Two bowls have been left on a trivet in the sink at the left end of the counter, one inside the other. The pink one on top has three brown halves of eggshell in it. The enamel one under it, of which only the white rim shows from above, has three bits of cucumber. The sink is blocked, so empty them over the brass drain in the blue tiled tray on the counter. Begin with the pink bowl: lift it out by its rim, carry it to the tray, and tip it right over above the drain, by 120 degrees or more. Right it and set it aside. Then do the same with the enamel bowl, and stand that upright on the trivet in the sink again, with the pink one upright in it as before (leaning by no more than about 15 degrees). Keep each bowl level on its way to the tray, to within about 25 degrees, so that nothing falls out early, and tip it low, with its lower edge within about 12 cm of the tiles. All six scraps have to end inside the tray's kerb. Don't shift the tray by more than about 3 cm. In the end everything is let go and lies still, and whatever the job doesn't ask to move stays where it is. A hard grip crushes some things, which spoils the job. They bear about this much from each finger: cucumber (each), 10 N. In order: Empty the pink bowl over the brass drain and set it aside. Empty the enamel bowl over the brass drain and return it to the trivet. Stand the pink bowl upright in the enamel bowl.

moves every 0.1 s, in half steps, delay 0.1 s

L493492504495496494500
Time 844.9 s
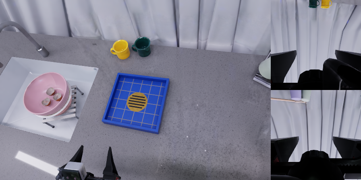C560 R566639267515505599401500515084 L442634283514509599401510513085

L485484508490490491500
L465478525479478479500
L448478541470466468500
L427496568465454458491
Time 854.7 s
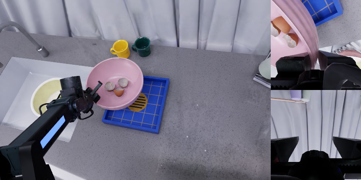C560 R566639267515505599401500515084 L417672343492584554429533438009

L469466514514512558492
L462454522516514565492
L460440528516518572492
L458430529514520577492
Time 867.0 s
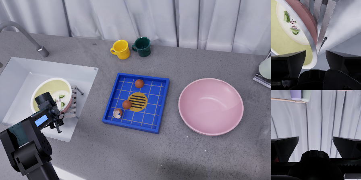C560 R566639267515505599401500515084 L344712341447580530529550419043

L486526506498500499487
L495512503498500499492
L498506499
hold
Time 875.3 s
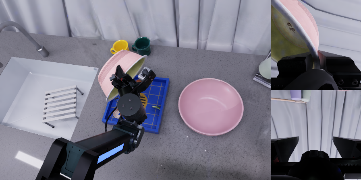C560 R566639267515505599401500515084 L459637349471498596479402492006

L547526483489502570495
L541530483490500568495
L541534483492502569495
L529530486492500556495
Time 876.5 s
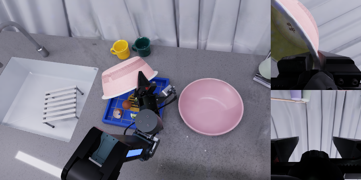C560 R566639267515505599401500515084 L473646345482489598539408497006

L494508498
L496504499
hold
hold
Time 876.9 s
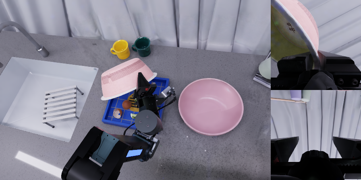C560 R566639267515505599401500515084 L472647345481490598541409498006

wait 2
L491494503501498490495
L482488505501496477495
L455474511505492447495
L433462515510490424495
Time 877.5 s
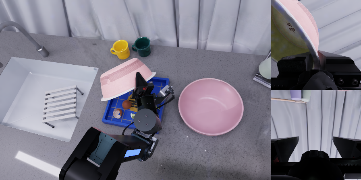C560 R566639267515505599401500515084 L470646345479491597532405498006

L399466518514484398495
L377474520516480384495
L360502514518474378495
L353524510516470375495
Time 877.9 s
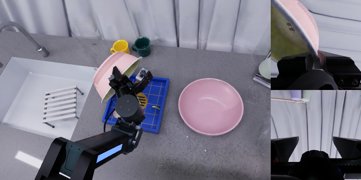C560 R566639267515505599401500515084 L451637349464500593474404490006

L351542503519466374495
L350552499521460375495
L362560492521452373495
L371566486521446373495
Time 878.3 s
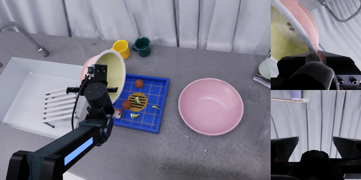C560 R566639267515505599401500515084 L421644350451525584421446470006

L411578477515440373495
L442588470511438374495
L458586465505434380495
L459582463501430385495
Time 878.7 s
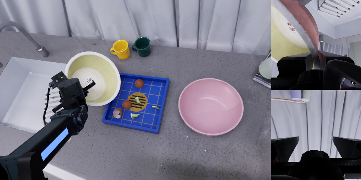C560 R566639267515505599401500515084 L401658346455558568422511439006

L435552472505428407495
L417528484510430426495
L405512497513436450495
L401508504512442466495
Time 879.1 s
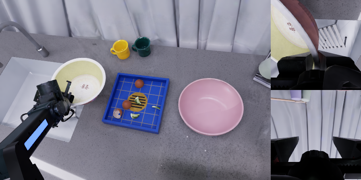C560 R566639267515505599401500515084 L385669340468579553467543416006

L399510509508446481495
L395512508505448491495
L395514510503448497495
L388514510502446499495
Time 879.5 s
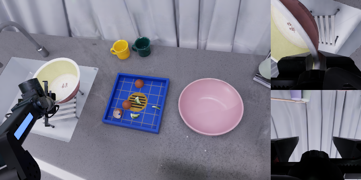C560 R566639267515505599401500515084 L364673341461580545499548412006

L393534510502448499495
L398556507502452501495
L433590501500466500495
L466612496498478499495
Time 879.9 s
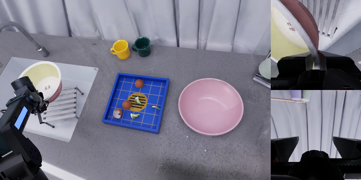C560 R566639267515505599401500515084 L345682343450580533523549416006

L488610498500488500495
L494594505504492501495
L493570508507492504495
L491560508507492504495
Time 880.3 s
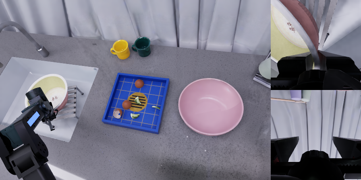C560 R566639267515505599401500515084 L343705342450582529527546416006

L492548506503492503495
L493538504503492503495
L493520504503492503495
L492506506505492506495
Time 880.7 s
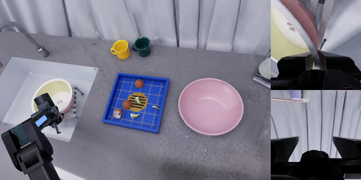C560 R566639267515505599401500515084 L343715342450581530527547416006

L493502502501494502539
L494500498501494502539
L499506489496494501529
L507518477490494497509
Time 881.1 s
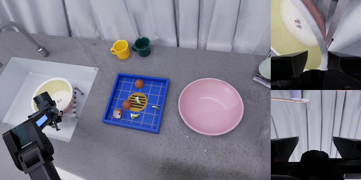C560 R566639267515505599401500515084 L341713346447577535526554420038

L509524471487494494500
L509526471487494494500
L507520477489496497500
L505514485492496498500
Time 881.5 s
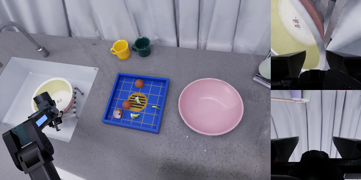C560 R566639267515505599401500515084 L341714344447579532528552419043

L505510491
L503504497
hold
hold
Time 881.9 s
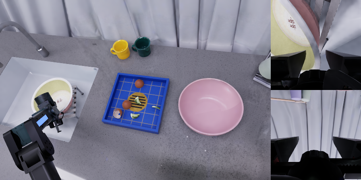C560 R566639267515505599401500515084 L342715343447580530529550418043

hold
L505494497
L508484494
L520460489
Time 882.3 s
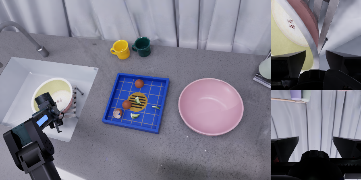C560 R566639267515505599401500515084 L342715342448580529530549418043

L526438489
L544418484503502503500
L561408477502504501500
L590416477502512501500
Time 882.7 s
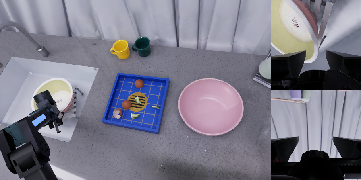C560 R566639267515505599401500515084 L349704339448580529529549417043

L616428476499518502500
L632448477498530501500
L635454480499536502500
L633456481499544502500
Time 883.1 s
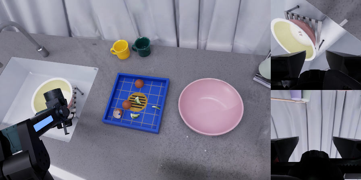C560 R566639267515505599401500515084 L372691334452580535516547414043

L637456483499552504500
L641458484497558503500
L641460482495562503500
L644464480496566501500
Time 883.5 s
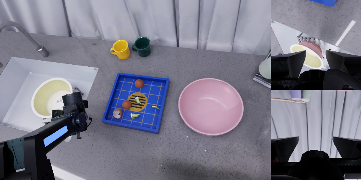C560 R566639267515505599401500515084 L399683331464580547487545412043

L644468479495566503500
L645474477495566503500
L645476475493566502500
L646480473493564502500
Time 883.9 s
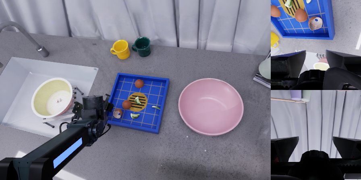C560 R566639267515505599401500515084 L428677328484582555451542423043

L647482471493562502500
L647484469495558503500
L645484470496552501500
L645484475498544499500
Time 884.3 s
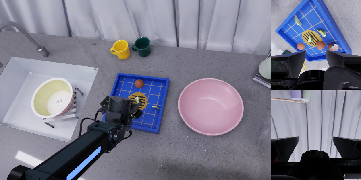C560 R566639267515505599401500515084 L457675323503584554425538446043

L645486475498538499500
L633494473498528501500
L622500476498518499500
L595506483498508499500
